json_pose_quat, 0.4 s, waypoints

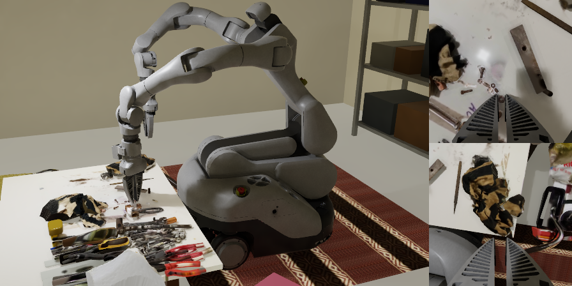R 430 -244 143, 0 0 -100, 25 -97 0, 21. L 542 133 18, 1 0 -100, -82 -57 -1, 14. Base. Camera 670 1800 844, -24 -91 -34, -97 26 0
{"right": {"position": [0.430, -0.244, 0.143], "rotation": [0.001, 0.992, 0.127, 0.000], "gripper": 0.021}, "left": {"position": [0.542, 0.133, 0.018], "rotation": [0.002, -0.887, 0.463, -0.004], "gripper": 0.014}, "base": [0.000, 0.000, 0.000]}

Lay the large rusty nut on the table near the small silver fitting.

{"right": {"rotation": [0.002, 0.992, 0.127, 0.001], "gripper": 0.023}, "left": {"position": [0.540, 0.133, 0.053], "rotation": [0.000, -0.887, 0.462, -0.001], "gripper": 0.000}}
